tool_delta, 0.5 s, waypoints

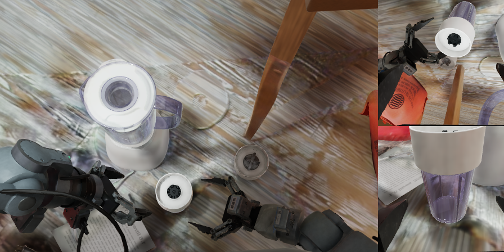R 14 1146 157, -90 34 29, 30 -1 95, 101. L -101 967 144, 53 85 5, -58 31 75, 100. Camera 1218, 0 96 28, 100 0 0

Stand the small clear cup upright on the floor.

R506499489500499500501 L500500500500499500501
